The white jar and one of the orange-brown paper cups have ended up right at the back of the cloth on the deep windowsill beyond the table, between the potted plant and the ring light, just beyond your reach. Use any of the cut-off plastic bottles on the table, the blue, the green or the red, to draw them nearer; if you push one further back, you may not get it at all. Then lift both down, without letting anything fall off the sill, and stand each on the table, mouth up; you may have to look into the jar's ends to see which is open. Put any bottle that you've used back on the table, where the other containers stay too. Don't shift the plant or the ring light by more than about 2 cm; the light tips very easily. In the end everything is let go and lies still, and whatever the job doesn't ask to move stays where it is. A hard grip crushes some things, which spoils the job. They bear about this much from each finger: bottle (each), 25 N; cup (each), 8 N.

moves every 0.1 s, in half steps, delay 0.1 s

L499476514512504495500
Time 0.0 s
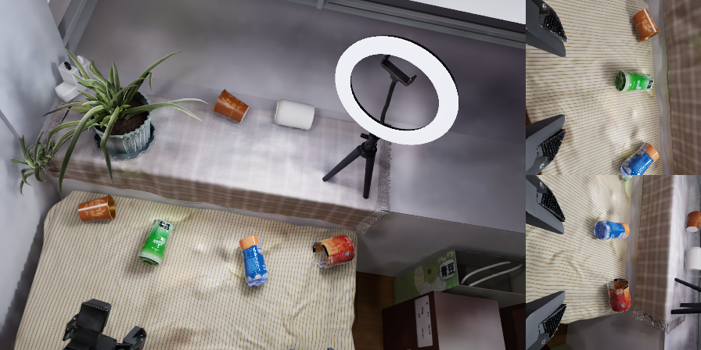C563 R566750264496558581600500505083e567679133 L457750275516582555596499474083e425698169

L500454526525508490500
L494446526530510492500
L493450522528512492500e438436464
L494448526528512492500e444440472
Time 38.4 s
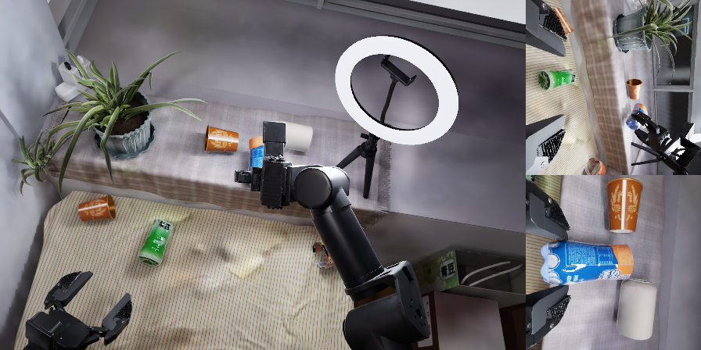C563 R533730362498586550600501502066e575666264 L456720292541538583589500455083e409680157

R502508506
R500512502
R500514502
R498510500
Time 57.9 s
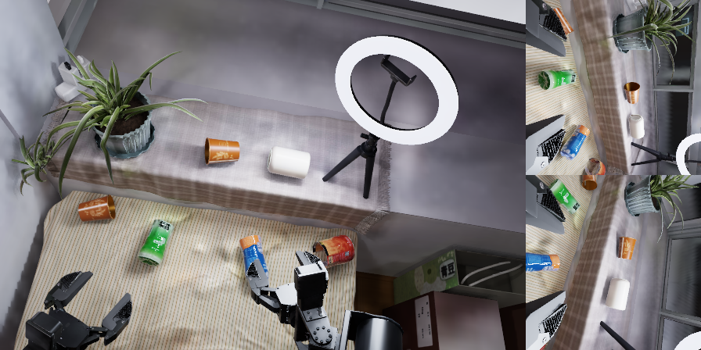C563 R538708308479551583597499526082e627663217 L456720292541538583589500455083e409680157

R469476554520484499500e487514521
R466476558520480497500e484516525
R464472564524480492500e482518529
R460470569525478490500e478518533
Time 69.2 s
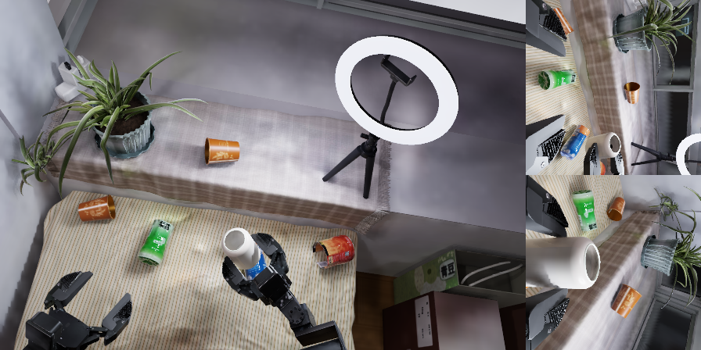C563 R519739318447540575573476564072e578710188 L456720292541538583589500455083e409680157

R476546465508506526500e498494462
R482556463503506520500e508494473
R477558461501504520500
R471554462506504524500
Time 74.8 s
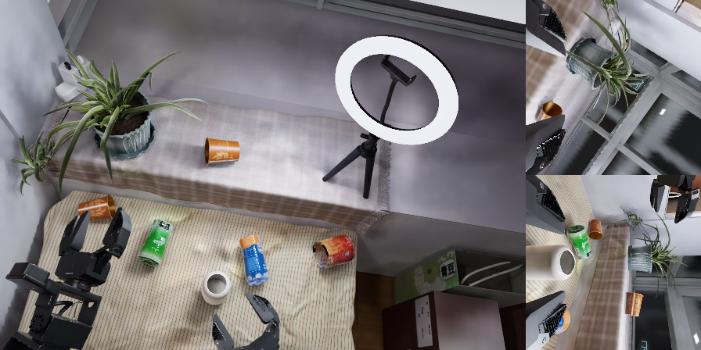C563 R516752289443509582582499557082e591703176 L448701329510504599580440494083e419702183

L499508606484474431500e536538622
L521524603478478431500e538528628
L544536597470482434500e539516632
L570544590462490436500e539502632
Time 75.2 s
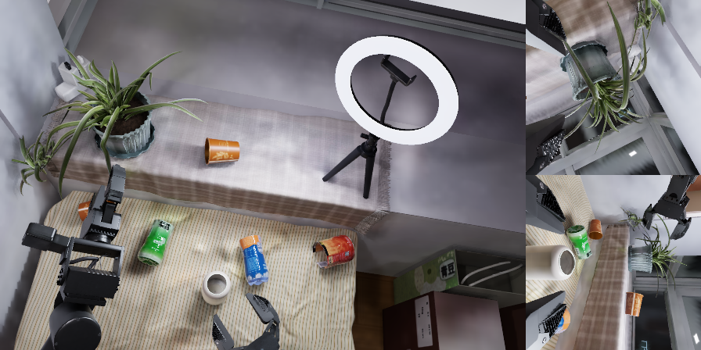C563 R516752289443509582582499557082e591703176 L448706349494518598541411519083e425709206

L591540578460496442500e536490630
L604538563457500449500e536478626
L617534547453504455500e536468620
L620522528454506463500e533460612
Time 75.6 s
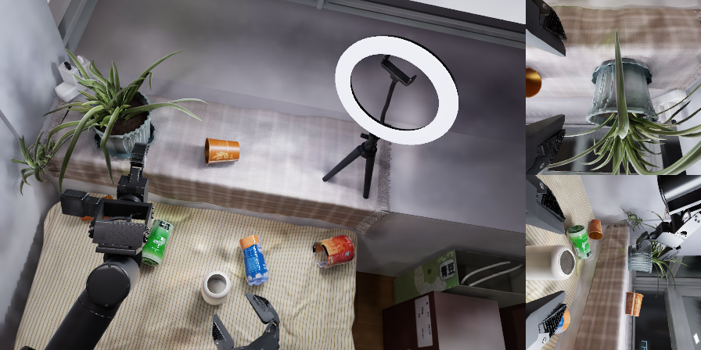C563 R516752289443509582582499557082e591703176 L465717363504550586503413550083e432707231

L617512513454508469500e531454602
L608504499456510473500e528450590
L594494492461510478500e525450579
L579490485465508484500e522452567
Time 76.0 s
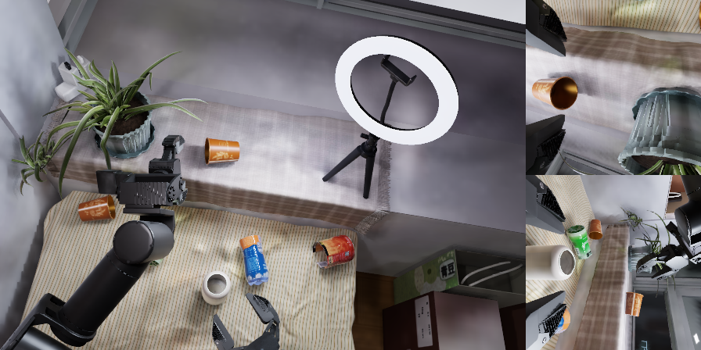C563 R516752289443509582582499557082e591703176 L487722364522573564489437577083e438699250

L565486482469508488500e518456555
L551486481475506492500e515462541
L535488486482504493500e510472529
L523492490490504497500e507484518
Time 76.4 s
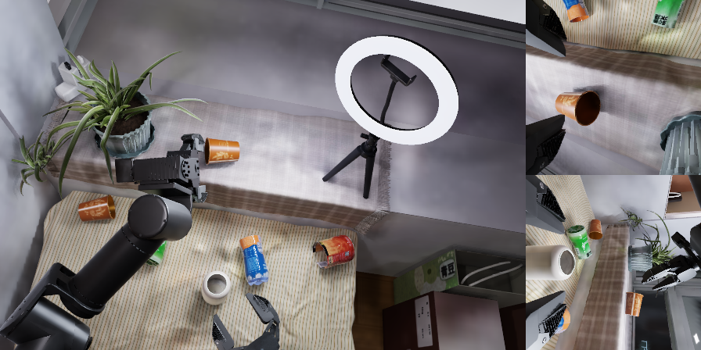C563 R516752289443509582582499557082e591703176 L499720360531583546488455589083e441691260

L508496497e503494508
L504500498
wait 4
L505506510
L507510522
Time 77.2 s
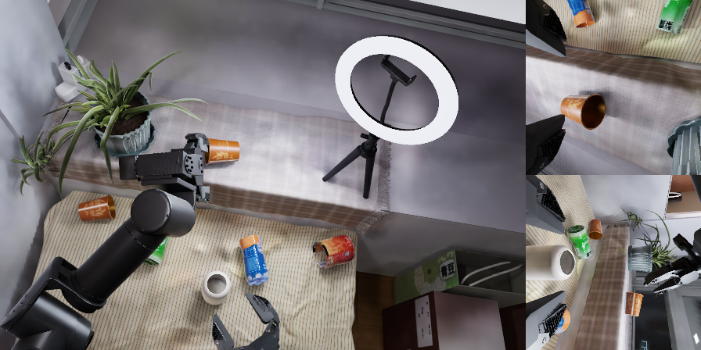C563 R516752289443509582582499557082e591703176 L501720359532584543489458590083e442689262

L508508528
L506506530e491472523
L506506530500502498500e488468525
L498504524
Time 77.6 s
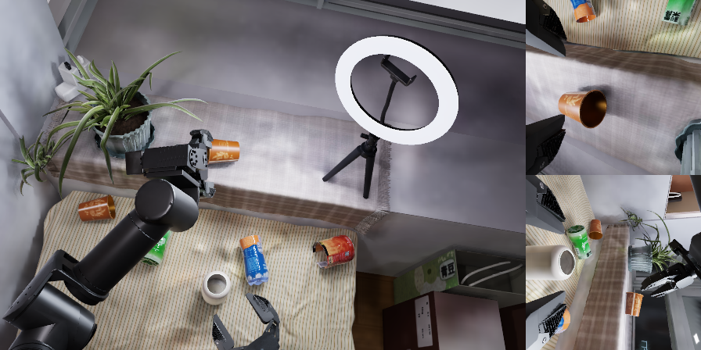C563 R516752289443509582582499557082e591703176 L503722364534584543489459590083e443686265

L500506524
L506510526502502502500
L508510528
L508508528e503472520
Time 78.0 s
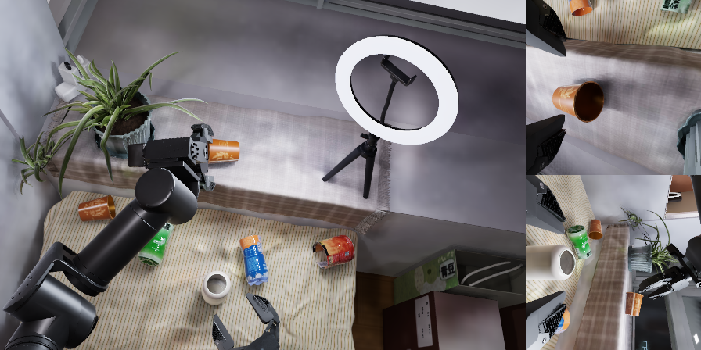C563 R516752289443509582582499557082e591703176 L503724369533584543490458590083e444682268

L508508528500502498500e501470520
L498504524
L499506520
L509508515
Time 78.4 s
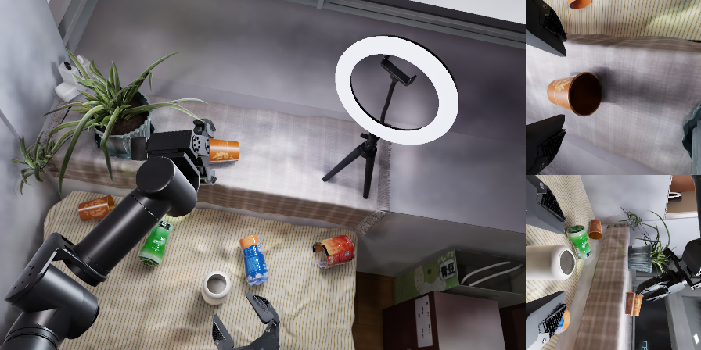C563 R516752289443509582582499557082e591703176 L504726373534584542491458590083e445678271

L507508516
L505508516e505480512
L505506516e503478514
L501504514
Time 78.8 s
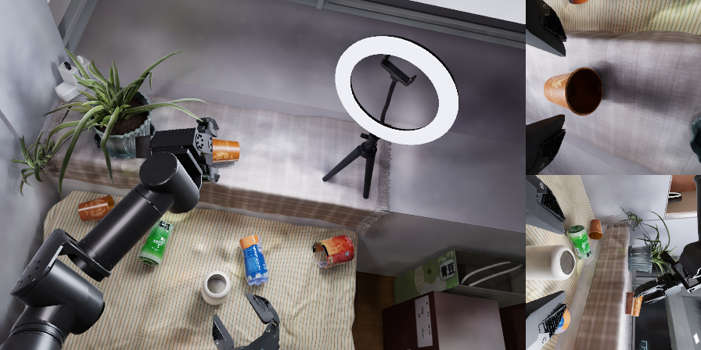C563 R516752289443509582582499557082e591703176 L506728376535584542490459591083e448675272

L499506514
L505502508
L504502506
L504504504
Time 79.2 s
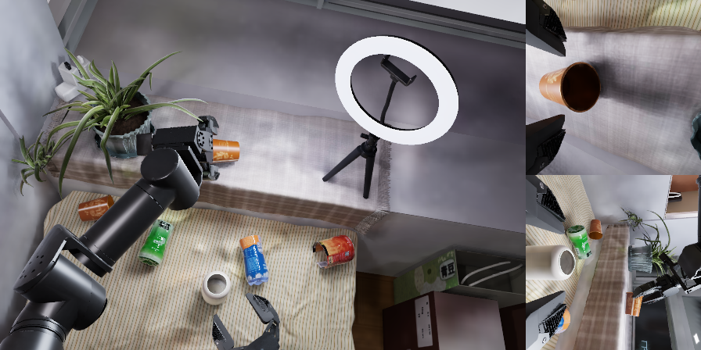C563 R516752289443509582582499557082e591703176 L506729378534584542491458590083e449673274

L504508504e498486506
L504508506e499484508
L499506508
L498504506
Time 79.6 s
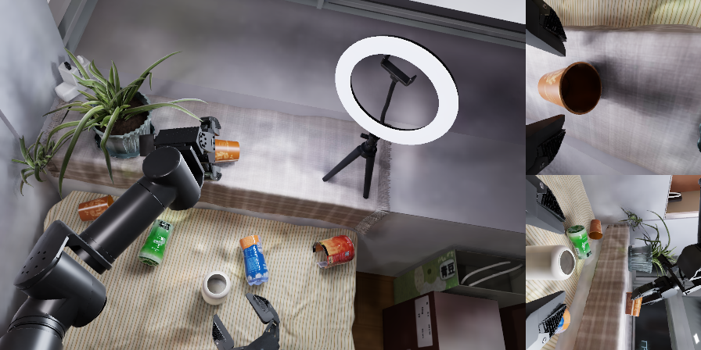C563 R516752289443509582582499557082e591703176 L507731379535584542491459591083e449671274

L504504504
L504506506
L504508506
L506506506
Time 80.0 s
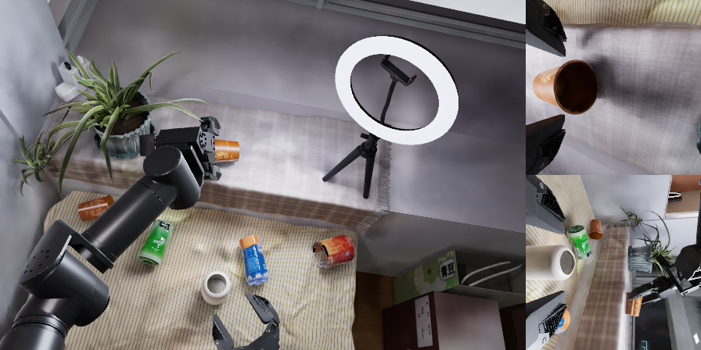C563 R516752289443509582582499557082e591703176 L507732379534584542491458590083e451670275

L506506506
L504504506
L502502504
hold
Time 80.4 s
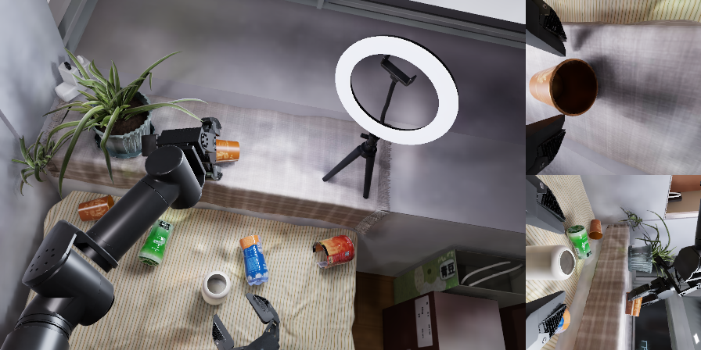C563 R516752289443509582582500557082e591703176 L508734380534584542491459591083e453670275

hold
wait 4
L500500500500502500495
L500500500500502500495
L498500500500500502495
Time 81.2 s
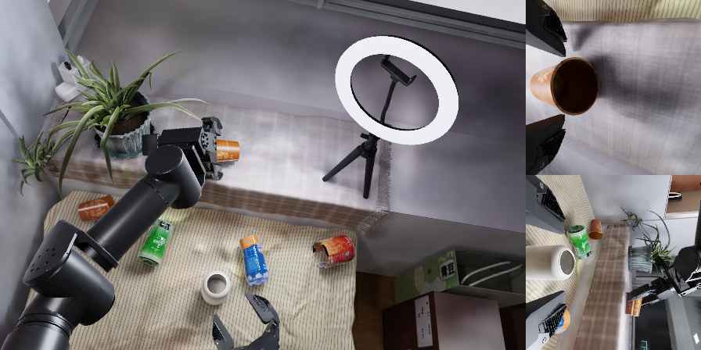C563 R516752289443509582582500557082e591703176 L508733381535584542491458590082e453669275

L498500500500500502495
L500500500500500500495
L502500500500500500495
L500500500500500500495
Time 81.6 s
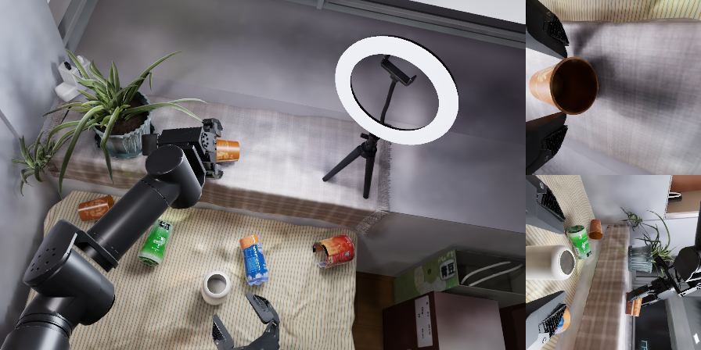C563 R516752289443509582582500557082e591703176 L508733381534584542491458590075e453669275

L500500500500500500495
L500500500500500500495
L500500500500500500495
L500500500500500500495
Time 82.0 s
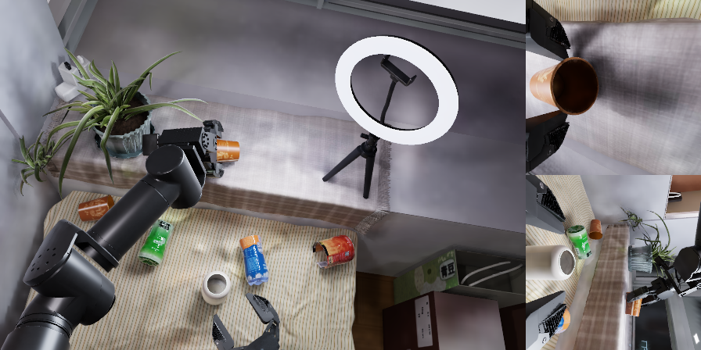C563 R516752289443509582582500557082e591703176 L508733381534584542491458590070e453669275

hold
hold
hold
hold
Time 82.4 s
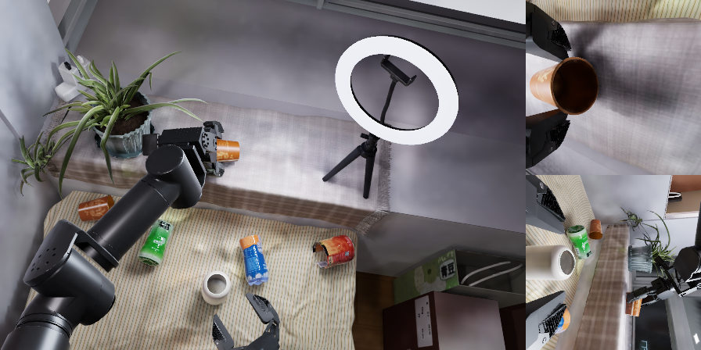C563 R516752289443509582582500557082e591703176 L508733381534584542491458590066e453669275

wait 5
L500500500500500500505
L500500500500500500505
L500500500500500500505
hold
hold
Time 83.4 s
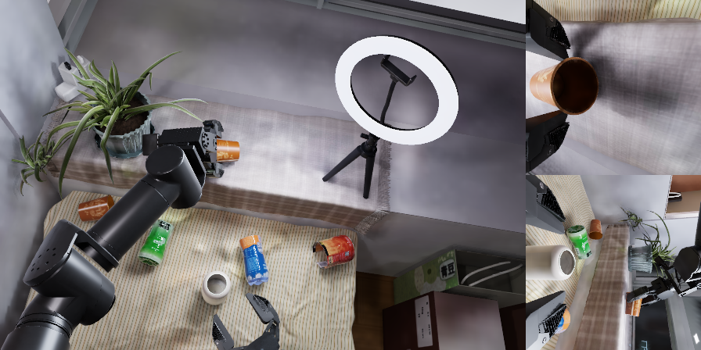C563 R516752289443509582582500557082e591703176 L508733381534584542491458590071e453669275

hold
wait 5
L500500500500500500495
L500500500500500500495
L500500500500500500495
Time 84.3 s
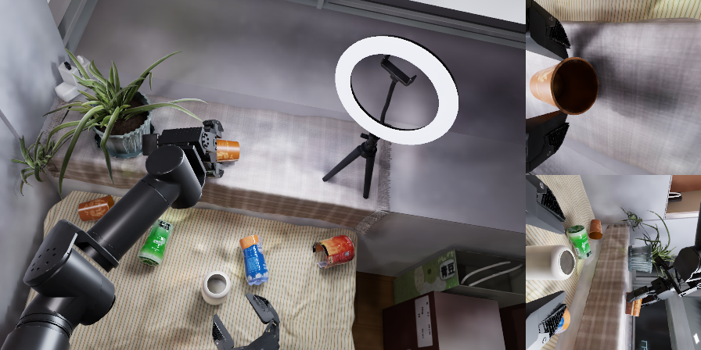C563 R516752289443509582582500557082e591703176 L508733381534584542491458590070e453669275

L500500500500500500495
hold
hold
hold
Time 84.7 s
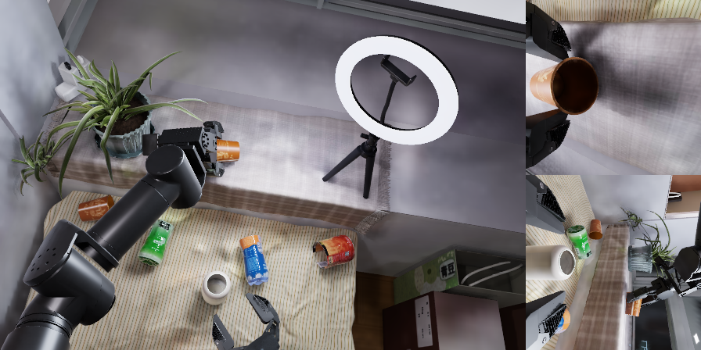C563 R516752289443509582582500557082e591703176 L508733381534584542491458590066e452670275

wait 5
L499482490
L497464482
L497474488
L498494496
L498504498
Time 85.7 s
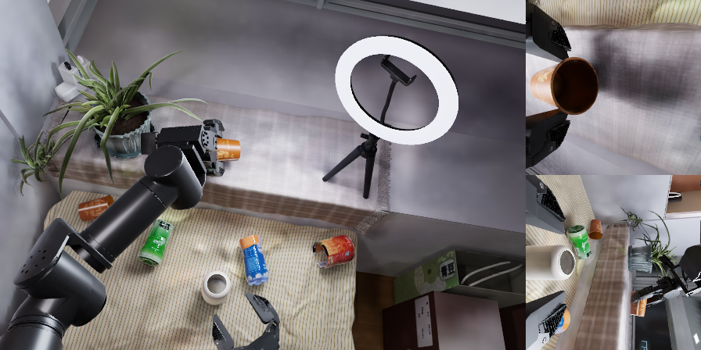C563 R516752289443509582582500557082e591703176 L508729378534584542491458590066e449671275

hold
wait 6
L496498496502502506500e496500500
L485496489507510522500e488502499
L474494476513520541500e478506497
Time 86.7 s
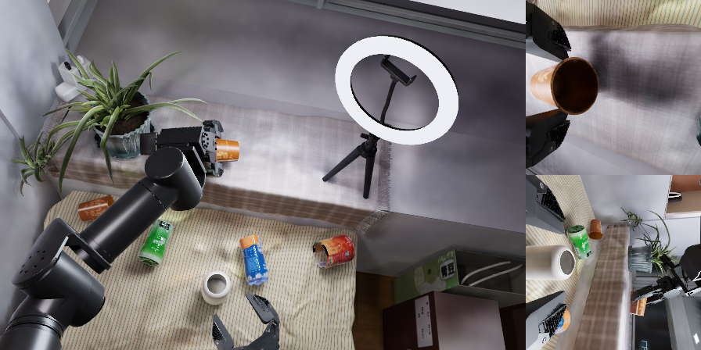C563 R516752289443509582582500557082e591703176 L507729378531585543494456590066e448671275

L470490464520526557500e470508496
L471490450524528563500e462508494
L478492433524530563500e457508493
L483494423522530555500e457508491
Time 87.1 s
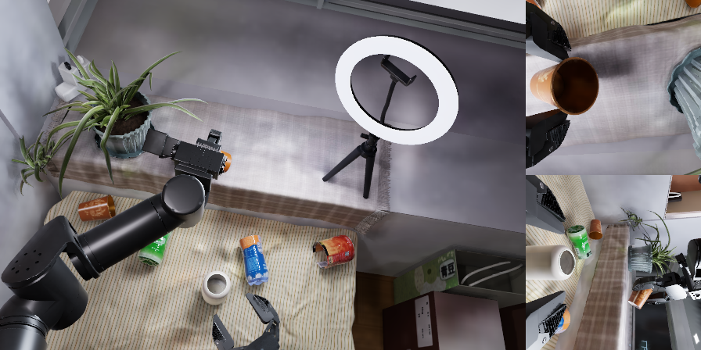C563 R516752289443509582582500557082e591703176 L500727369505585552528449581066e442673274

L491498420519526545500e459506491
L494504430514520531500e469504492
L501506452507514518500e482502495
L499502482505504508500e492500499
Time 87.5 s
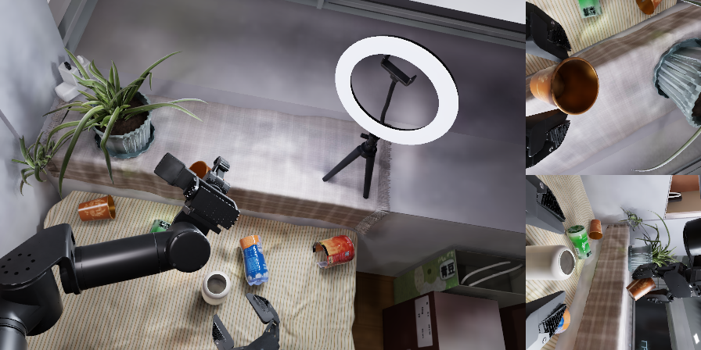C563 R516752289443509582582500557082e591703176 L498726355491578562555452569066e435674272

hold
L502496502
L502496502
L502496502
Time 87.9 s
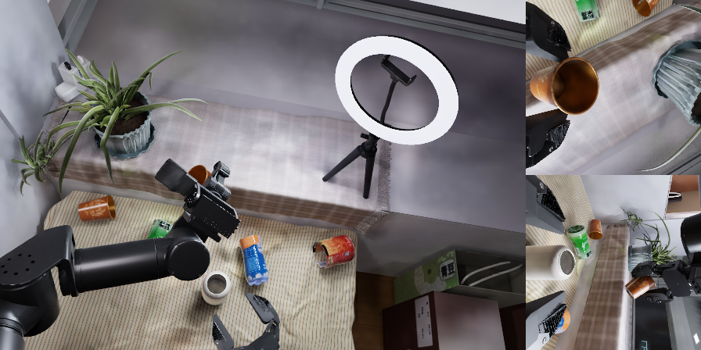C563 R516752289443509582582500557082e591703176 L498727353490577563556452568066e434674272

hold
L502502500e498502498
L506508498502504500500e495514492
L511518491504508498500e491530481
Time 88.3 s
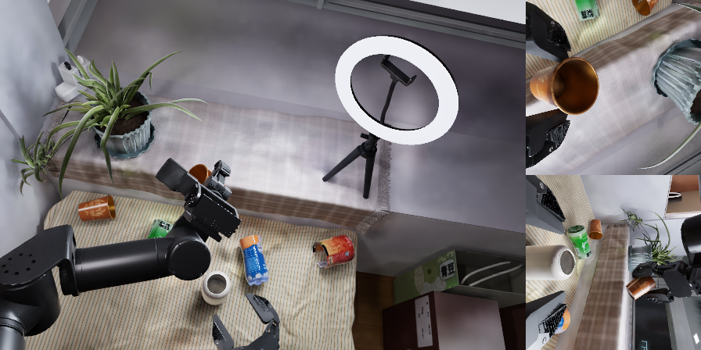C563 R516752289443509582582500557082e591703176 L498726354490577563557452567066e434675271

L515528483508512497500e488544469
L515536477510514497500e485556457
L512542471512514497500e484564445
L506544466514514499500e484570433
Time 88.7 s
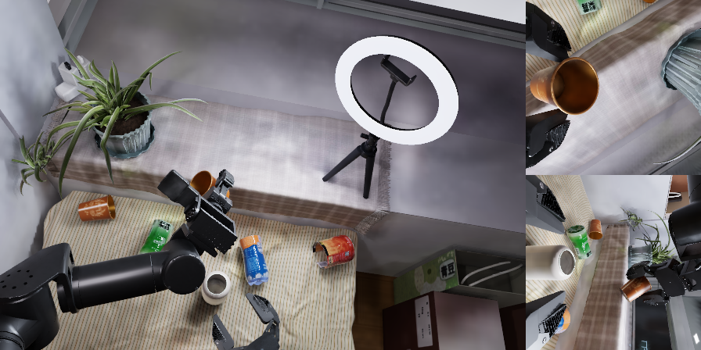C563 R516752289443509582582500557082e591703176 L502731351497572570562447558066e432683265

L497548460514514501500e481572421
L485550453514512505500e478570409
L473552448517510509500e476566399
L462554440517510513500e473558390
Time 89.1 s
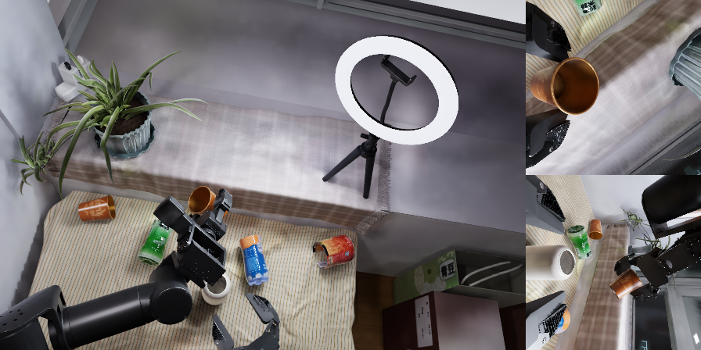C563 R516752289443509582582500557082e591703176 L501738344502562578568442544066e428697249

L450558433515510517500e470550380
L437560426512510523500e468538376
L429562418510512527500e468526372
L424562415508512532500e468514374
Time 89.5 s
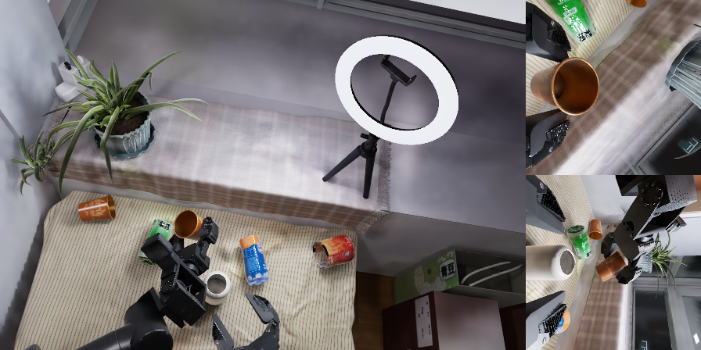C563 R516752289443509582582500557082e591703176 L492748332501552585580448530066e423706226

L420564409504512536500e470502378
L422562407502512538500e470492384
L422558409500514538500e473484394
L426556411496514536500e474478403
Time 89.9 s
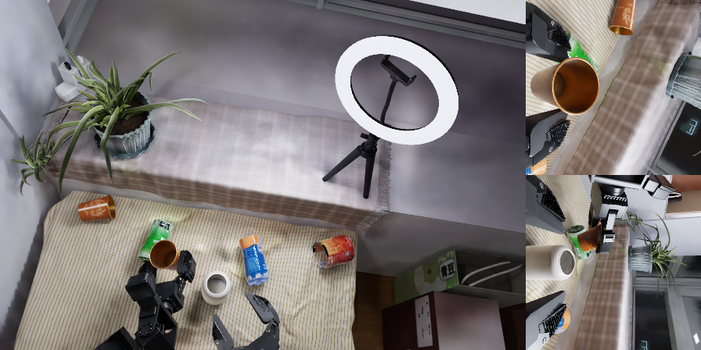C563 R516752289443509582582500557082e591703176 L477759315497547588593469519066e417706203

L430550416494514534500e477474415
L439542426494512530500e479472429
L448532437494510526500e482476445
L463522452495508518500e487480461
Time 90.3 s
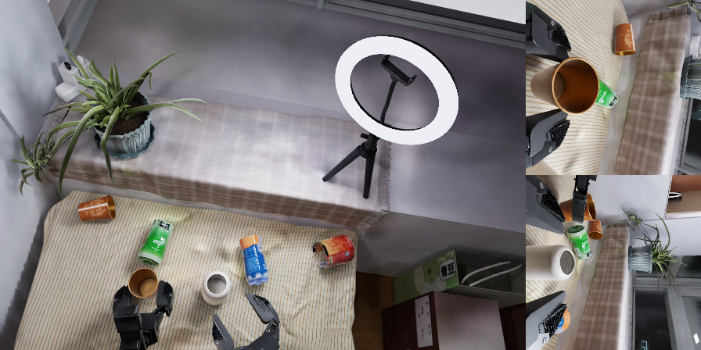C563 R516752289443509582582500557082e591703176 L465768299494549587599493511066e413702188

L478512471497506510500e492488476
L491506489e497494490
hold
hold
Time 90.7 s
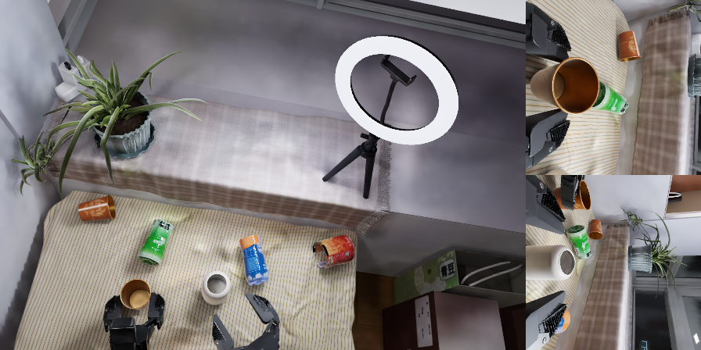C563 R516752289443509582582500557082e591703176 L461771294494550586600500507066e412700183

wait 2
L500504500
L500508500
L498510500
L500508500
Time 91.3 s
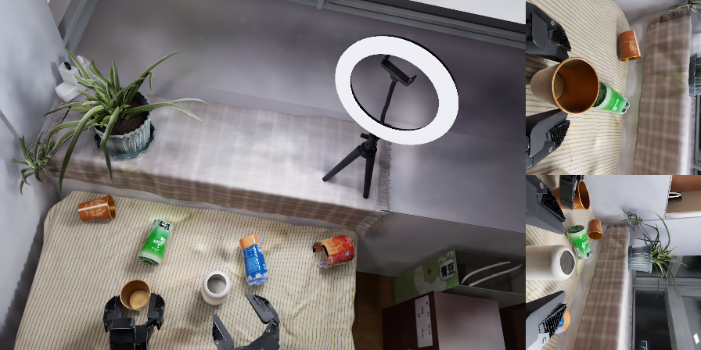C563 R516752289443509582582500557082e591703176 L461772294494550586600500507066e412700183

L500510502
L502510502
L502508502
L502508500
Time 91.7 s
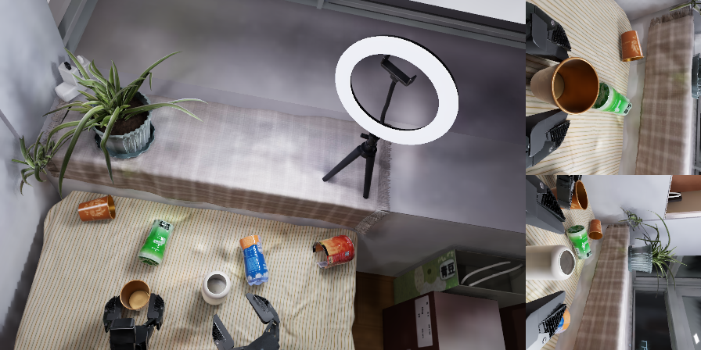C563 R516752289443509582582500557082e591703176 L460773294494550586600500507066e413700183

L502510500
L504510500
L504510502
L502508502
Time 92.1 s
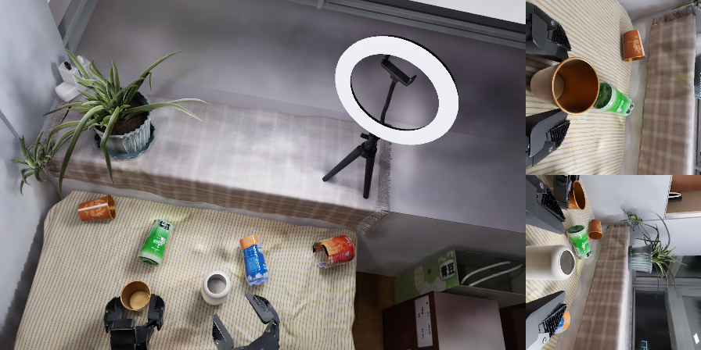C563 R516752289443509582582500557082e591703176 L461775294494550586600500507066e414701183

L502504500
hold
hold
hold
L502502500500500500517
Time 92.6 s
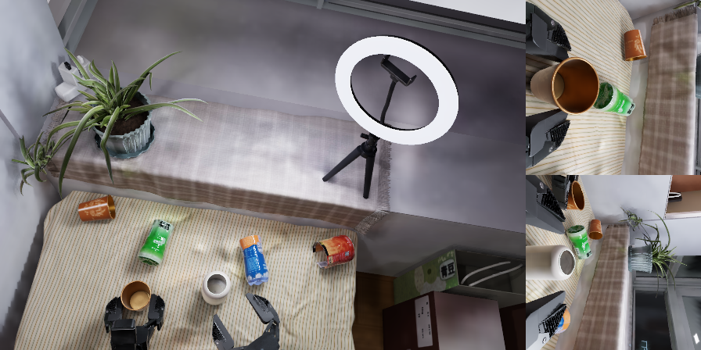C563 R516752289443509582582500557082e591703176 L461776294494550586600500507066e414701183

L502502500500500500517
L500500502500500500515
L500500502500500500507
hold
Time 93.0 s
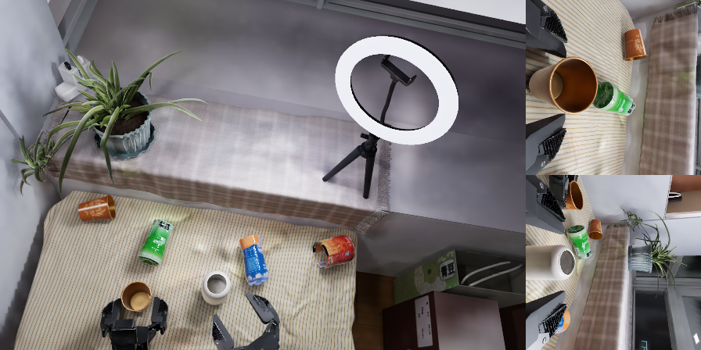C563 R516752289443509582582500557082e591703176 L461776294494550586600500507082e414701183

hold
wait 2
L502482470
L504464442
L506446435
